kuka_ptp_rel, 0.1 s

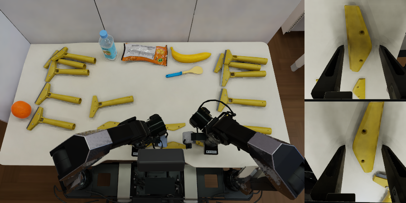R joints 41 94 -51 48 1 -45, 142 -195 19, 0 0 -100, 100 -3 0, 51. L joints -62 112 -74 53 -2 30, 133 70 19, 0 0 -100, -100 3 0, 51. Camera -3 2 857, 36 2 -93, 1 -100 -2

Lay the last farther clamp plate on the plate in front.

R: PTP_REL {A1 0.07, A2 -0.17, A3 -0.85, A4 1.16, A5 0.00, A6 0.07}
R: GRIP(52.1)
L: PTP_REL {A1 0.10, A2 -0.22, A3 -0.88, A4 1.15, A5 0.00, A6 0.05}
L: GRIP(51.6)
